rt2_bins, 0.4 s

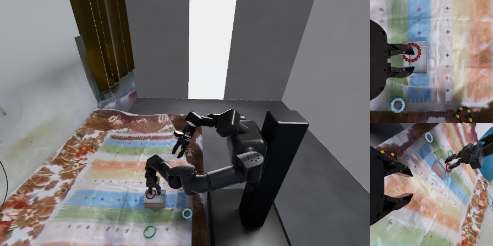R 421 -217 187, 44 39 -81, 65 -76 -1, 30. L 535 81 110, 0 -10 -100, -100 -2 0, 9. Camera 283 825 1173, 5 -84 -54, -100 -6 0

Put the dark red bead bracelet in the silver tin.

0 128 128 128 128 128 128 163 128 128 116 128 128 129 255
